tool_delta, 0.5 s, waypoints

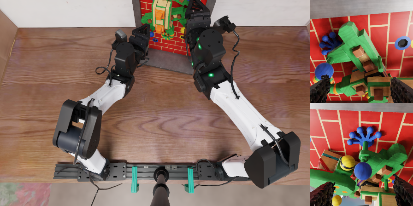R 113 458 476, -9 -10 99, 7 99 11, 61. L -40 614 514, 37 6 93, 11 -99 2, 61. Camera 873, -1 94 34, 100 1 0

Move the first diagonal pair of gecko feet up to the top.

R500500500500500500501 L492459500510498499501
